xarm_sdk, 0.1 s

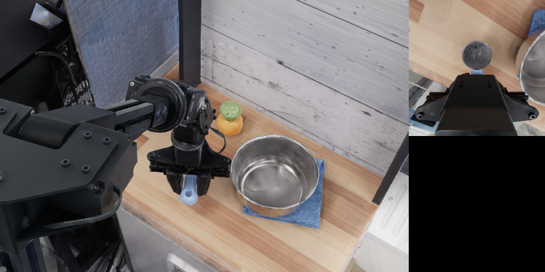R 279 73 48, -2 -1 -100, 51 -86 0, 21. Camera 2 -150 625, 48 35 -80, 59 -81 0
arm.set_servo_cartesian([278.8, 73.1, 48.0, 180.0, 1.5, 30.4])
arm.set_gripper_position(338)

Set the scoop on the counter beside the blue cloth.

arm.set_servo_cartesian([266.5, 45.5, 45.0, 180.0, 0.5, 29.5])
arm.set_gripper_position(99)
